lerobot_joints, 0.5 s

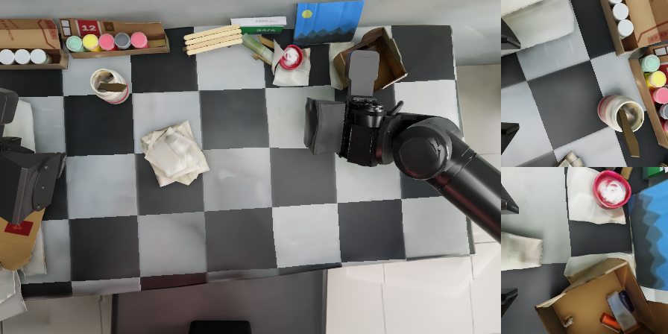R joints -25 -53 58 -96 -106 32 -53, 404 -267 47, 29 -4 -96, -12 -99 0, 72. L joints -26 67 -47 -112 94 62 31, 371 289 134, 27 -12 -95, -40 -92 0, 74. Camera 301 -29 872, 1 -7 -100, -10 -99 7
{"right_j1.pos": -24.6, "right_j2.pos": -52.8, "right_j3.pos": 58.0, "right_j4.pos": -95.6, "right_j5.pos": -106.3, "right_j6.pos": 31.9, "right_j7.pos": -52.5, "right_grip.pos": 69, "left_j1.pos": -26.3, "left_j2.pos": 66.5, "left_j3.pos": -46.6, "left_j4.pos": -111.5, "left_j5.pos": 94.1, "left_j6.pos": 62.2, "left_j7.pos": 31.0, "left_grip.pos": 71}

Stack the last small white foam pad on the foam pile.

{"right_j1.pos": -24.6, "right_j2.pos": -52.7, "right_j3.pos": 58.0, "right_j4.pos": -95.5, "right_j5.pos": -106.3, "right_j6.pos": 31.9, "right_j7.pos": -52.5, "right_grip.pos": 68, "left_j1.pos": -25.9, "left_j2.pos": 67.9, "left_j3.pos": -46.0, "left_j4.pos": -111.0, "left_j5.pos": 94.5, "left_j6.pos": 61.5, "left_j7.pos": 30.3, "left_grip.pos": 72}
